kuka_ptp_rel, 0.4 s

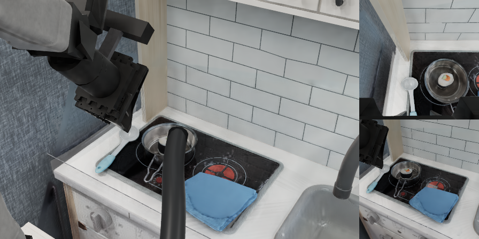R joints 25 88 51 -14 12 19, 340 133 81, 65 6 -75, 4 -100 -5, 37. Camera -105 -299 513, 68 46 -57, 56 -83 0

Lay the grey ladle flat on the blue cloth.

PTP_REL {A1 1.25, A2 0.74, A3 -0.51, A4 0.66, A5 -1.07, A6 -2.23}
GRIP(37.1)
